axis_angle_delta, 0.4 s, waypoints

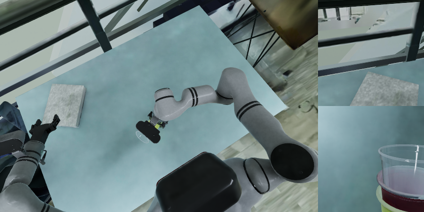R 303 -52 72, 7 8 -99, 93 35 9, 57. L 511 331 196, 77 -20 -60, -25 -97 1, 64. Camera 167 14 855, 24 -14 -96, -52 -86 0

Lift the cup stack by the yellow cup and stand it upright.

right position: -0.4 -0.4 -0.4; rotation: 0.75 -0.15 -0.65 18.1; gripper: 5.3
